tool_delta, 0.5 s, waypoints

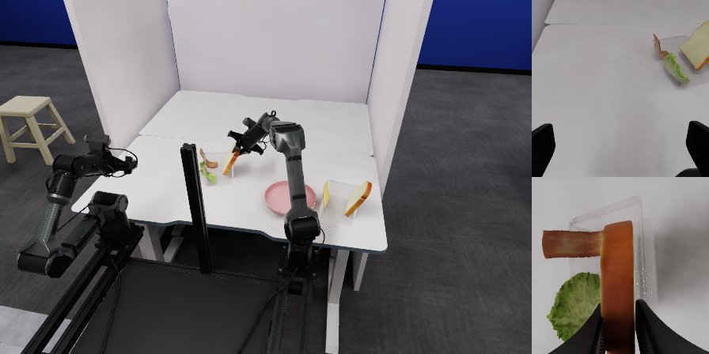R -120 785 1251, -57 76 32, 81 59 4, 20. L -478 643 956, 17 52 84, 98 -2 -19, 100. Camera 912, 0 59 81, 100 0 0

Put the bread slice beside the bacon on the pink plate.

R511471459500499499498
